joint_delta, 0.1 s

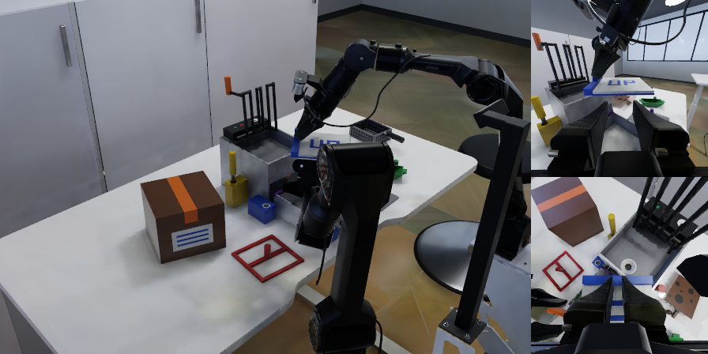R joints 30 104 -101 7 60 -11, 399 -25 204, 41 34 -85, 63 -78 0, 12. L joints -31 89 -24 21 -67 -12, 292 24 167, 63 -77 0, -77 -63 -1, 36. Camera -366 801 762, 63 -58 -52, -68 -73 0

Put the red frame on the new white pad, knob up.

R508485518480490542488 L518492477456601555494
